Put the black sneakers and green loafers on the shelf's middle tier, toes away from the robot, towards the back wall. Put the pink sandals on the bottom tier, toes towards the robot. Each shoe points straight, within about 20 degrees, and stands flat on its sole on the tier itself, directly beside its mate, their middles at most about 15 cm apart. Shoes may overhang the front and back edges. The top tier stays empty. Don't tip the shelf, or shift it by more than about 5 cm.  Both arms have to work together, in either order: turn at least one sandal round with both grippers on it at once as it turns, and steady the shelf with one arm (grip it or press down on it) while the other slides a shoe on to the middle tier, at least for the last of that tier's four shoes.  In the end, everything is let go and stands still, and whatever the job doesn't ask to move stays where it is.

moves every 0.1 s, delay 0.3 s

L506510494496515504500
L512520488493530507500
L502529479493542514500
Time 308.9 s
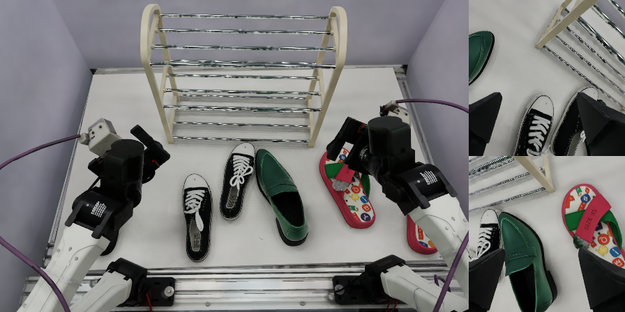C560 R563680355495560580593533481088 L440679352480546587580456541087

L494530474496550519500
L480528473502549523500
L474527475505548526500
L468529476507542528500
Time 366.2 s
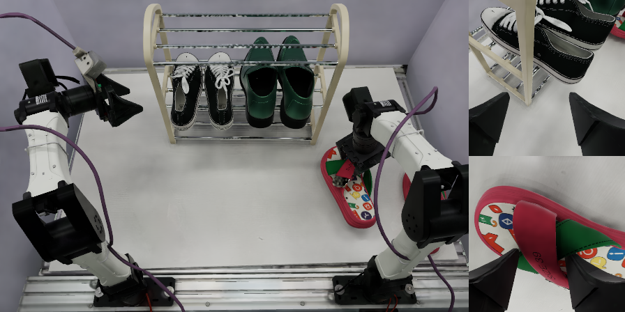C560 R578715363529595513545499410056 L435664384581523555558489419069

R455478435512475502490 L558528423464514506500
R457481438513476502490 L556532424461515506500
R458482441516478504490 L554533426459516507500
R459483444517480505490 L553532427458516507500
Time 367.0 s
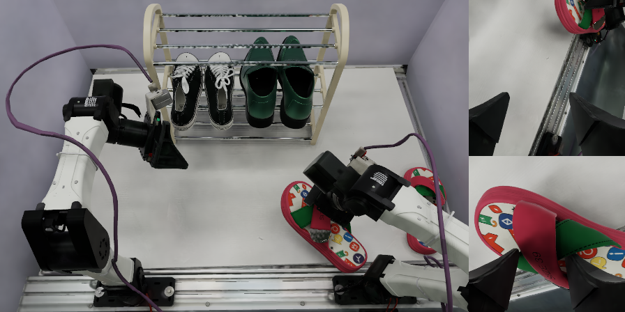C560 R548699326504590543583521448055 L466676348588547510539442429069

R491494488506496504490 L563531451462513510500
R498493501506501502490 L567530461468512509500
R501493507506503501490 L561526475479508506500
R502493509506502501490 L554521484488505503500
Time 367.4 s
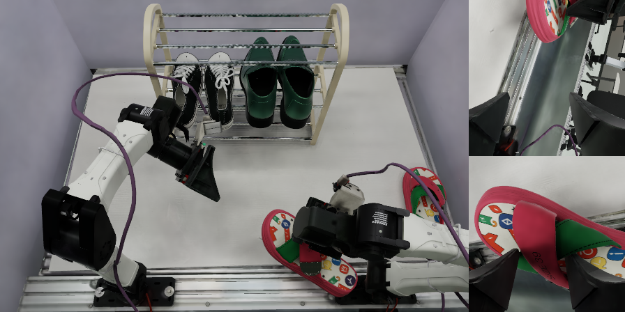C560 R537698307484586548590532472055 L485683327583549472531419450069

R502493508506501500490 L539514491494503500500
R502493508506501500490 L530509492498503498500
R501494507505500500490 L518506494499502498500
R500495505504500500490 L511503494
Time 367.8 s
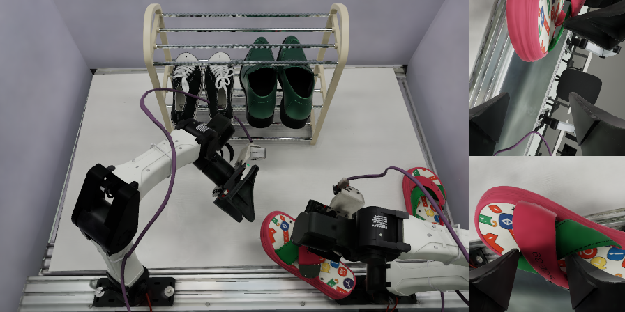C560 R536698306483586548590534471055 L505694316572547448536412469069

R499495503 L505501495
R499496501 L503501495
R498497500 L502501495500502498500
R498497499 L501501494500502498500
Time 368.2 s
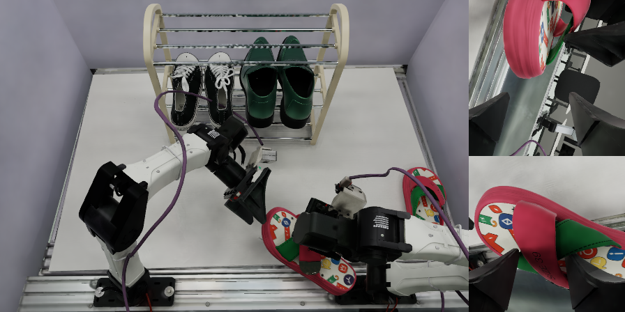C560 R537697308484584552589535472055 L511695316572547448536412470069

R498497499 L500501494500502498500
R498497500 L500501495
R498497500 L500499497
R499498500 L500498499
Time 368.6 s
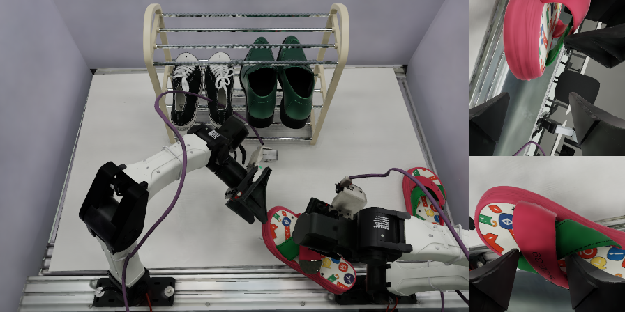C560 R537697308484583553590535472055 L511695316572546448535411470069

hold
hold
hold
L503498499499506496500
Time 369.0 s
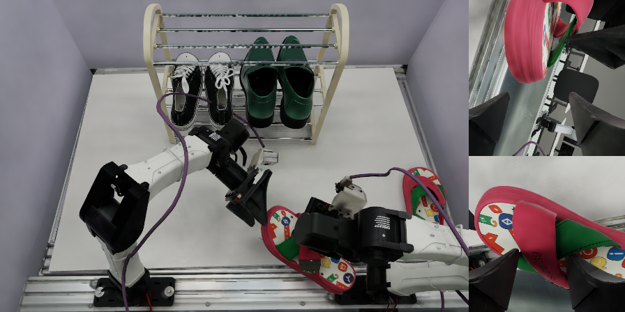C560 R536696308483583553589535473055 L511696315572545447535411471069

L508497498497512492500
L515503500495515494500
L521510502492516498500
L521513499492515503500
L521510497493514505500
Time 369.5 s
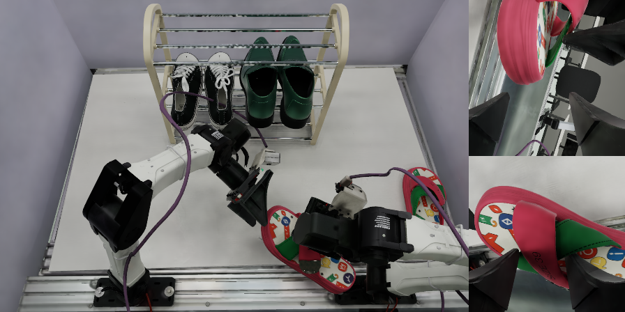C560 R536696308483583553589535473055 L512695315571543444531410469069

L517507495494511505500
L514506495495508505500
L506504496495505505500
L501502498496502505500
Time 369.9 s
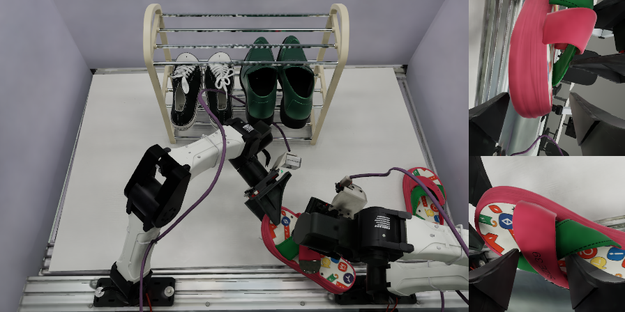C560 R536696308483583553589535473055 L521701316561539431523408469069

L499500499497501504500
L498499500497500503500
L499499500498500503500
L499499500498500503500
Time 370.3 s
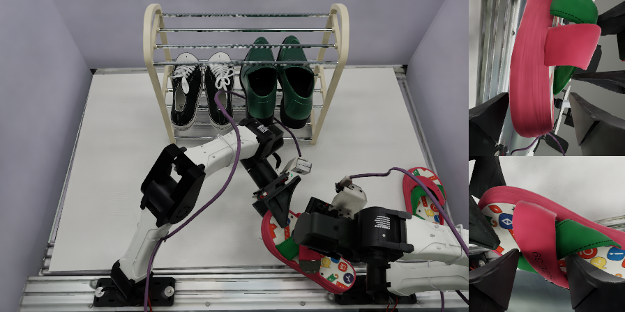C560 R536696308483583553589535473055 L524702315557538427523408470069

L499500501498500503500
hold
hold
hold
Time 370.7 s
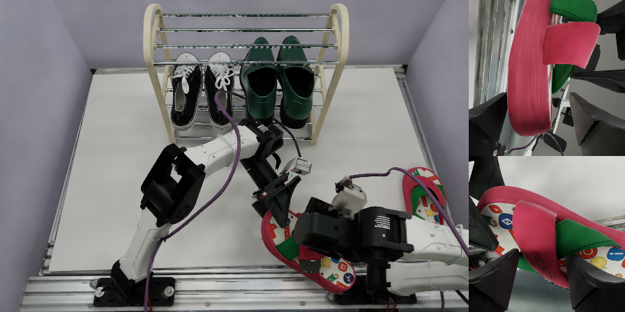C560 R536696308483583553589535473055 L524702315556538426524407471069

hold
hold
hold
L500500501501500500460
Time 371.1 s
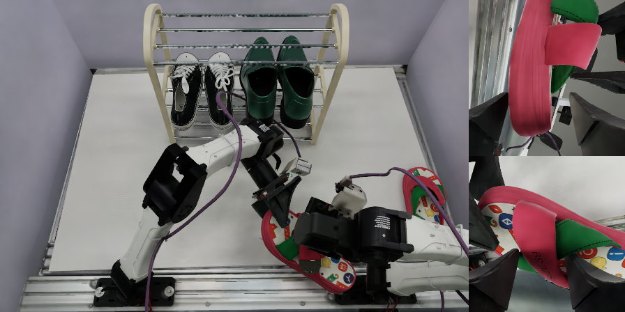C560 R536696308483583553589535473055 L524702315555537426526407473069

L500500501501500500460
L500500501501500500460
L501498500500500499468
L501498500500500499469
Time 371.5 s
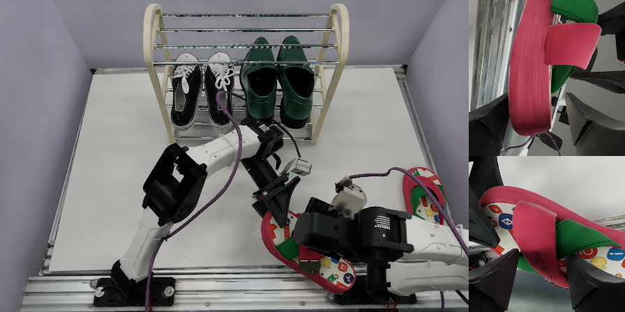C560 R536696308483583553589535473055 L524702315555537426526407473060

L501499500500500499469
L501499500501500499470
hold
hold
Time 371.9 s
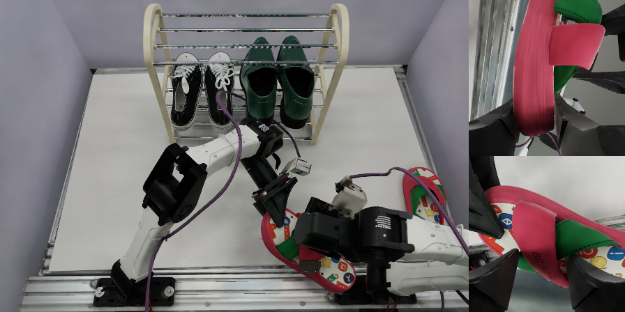C560 R536696308483583553589536473055 L523702315555538426527408472031

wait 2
R498502499499496500490 L502502501500497499490
R496503498498492499490 L503505501499494499490
R494505497498487499490 L502507500498490499490
R491505496497483500490 L501508501499487498490
R490505498498481501490 L498507502500484498490
R489504501499479501490 L498505504502483499490
R489504502500479501490 L498505505503482498490
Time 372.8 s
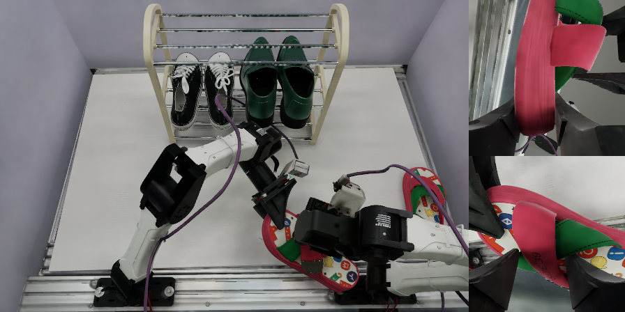C560 R537697307483584551591533476055 L524703314558535426527407476031

R491504503500479500490 L500504506504482498490
R492505502500479500490 L501505506504481497490
R493505502500479500490 L502504507504481497490
R493505502501478500490 L502504508505480497490
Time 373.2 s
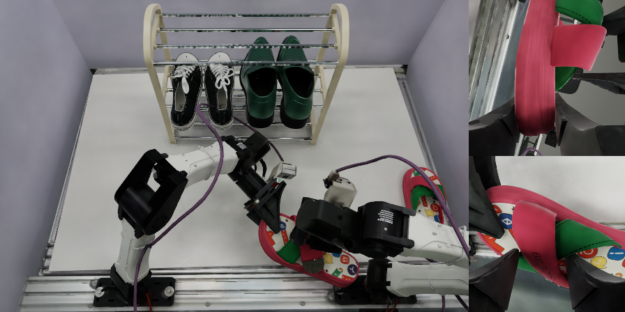C560 R535698308475586545594532491055 L521705312569533436530406484031

R494505502501478499490 L503504510505479496490
R494505502501476499490 L503504511505477496490
R493505502501474499490 L504504511505475495490
R492505503500472499490 L504504513505471495490
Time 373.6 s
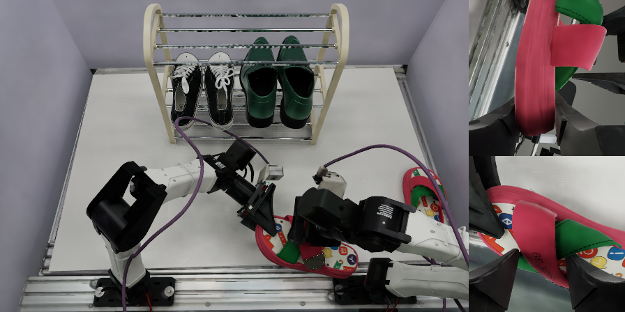C560 R534699309469586540595531506055 L519706311579532448531406490031

R492505503500469499490 L504504516506468494490
R492505503501465499490 L504503521506461493490
R493504503501462498490 L504501526506455492490
R494504506502459497490 L503499529506450491490
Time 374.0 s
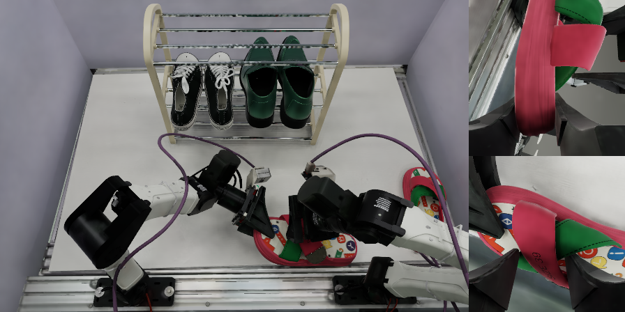C560 R532700311464587534592529525055 L518707310588530464530405495030

R495503508502458497490 L502496533506447489490
R497502510502459496490 L501494535506448489490
R498502511502461496490 L500492535505449489490
R499501512502464496490 L499491536505451489490
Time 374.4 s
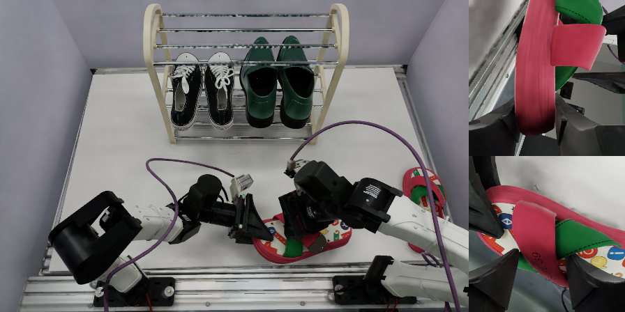C560 R531702315458588523582525552055 L518710310596527493527404503030

R501502511502466496490 L498490536504453489490
R502503512502467496490 L498491536504454489490
R502502513502467496490 L496491536503454489490
R503502515502465496490 L495492537503453489490
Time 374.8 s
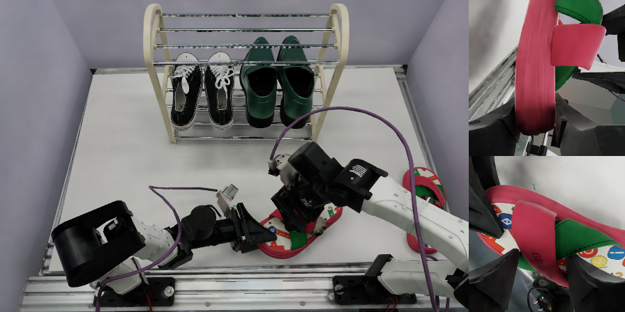C560 R530703319457589512563521575055 L519711311594523524522403507030

R504502517503464496490 L495493538503453490490
R507501521504462495490 L499493540504451490490
R509500524505460495490 L500494540505450491490
R511500528505457495490 L504495540505450492490
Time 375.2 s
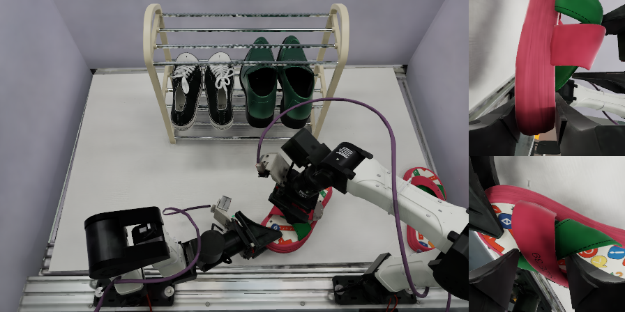C560 R530704325460591499535516592055 L523713314581518555514402511030

R511501532505456495490 L507496539505452493490
R511502532504461496490 L510498537504458495490
R510504531503466496490 L511500532503465496490
R508505524502477497490 L510501523502476497490
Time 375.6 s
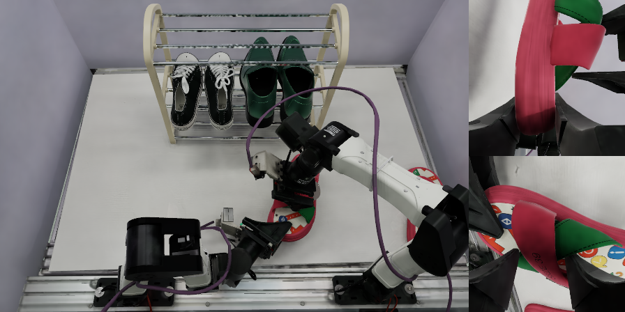C560 R531705332465593490505512599055 L528714320560512579507401510030

R505505519501485498490 L509502515501485497490
R503504512501491499490 L504502508501492498490
R501503509501495500490 L500500505501495499490
R500502507502496500490 L498499502501497499490
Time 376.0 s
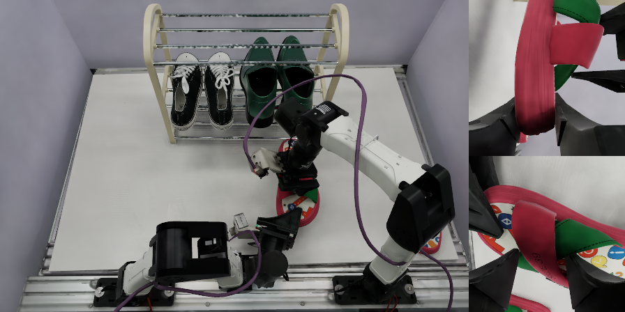C560 R534705342474595482472511595055 L535715330530508595500400508030

R500501506502497500490 L498499501
R500501505502497500490 L498499501
R500501505502497500490 L498499501
R500501505 L498499501
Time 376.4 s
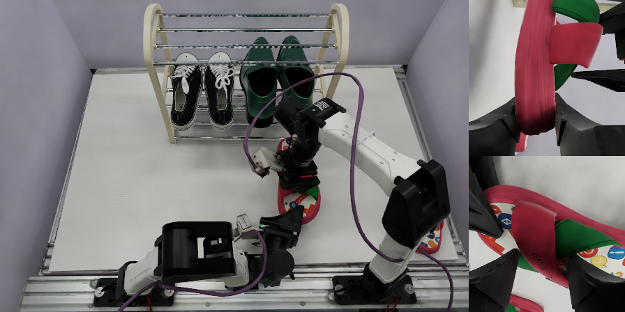C560 R534706344475595480469511594055 L536715331526507596499400508030

R500500505 L498498501
R500500504 L498498500
R500499504 L499498500
R501500504 L499498500
